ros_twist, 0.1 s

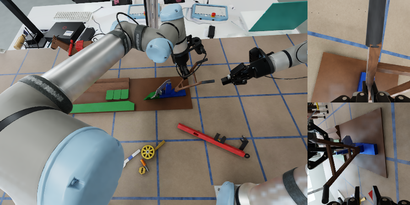R 556 -334 163, -9 86 -49, -12 -50 -86, 23. L 614 -158 132, -16 -29 -94, -96 -20 22, 9. Camera 219 -14 696, 41 3 -91, -2 -100 -5

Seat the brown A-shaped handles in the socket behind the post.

right_twist: {linear: {x: 0.000, y: 0.000, z: 0.000}, angular: {x: 0.00, y: 0.00, z: 0.00}}
right_gripper: {position: 0.023}
left_twist: {linear: {x: 0.000, y: 0.009, z: -0.007}, angular: {x: 0.00, y: 0.00, z: 0.00}}
left_gripper: {position: 0.000}
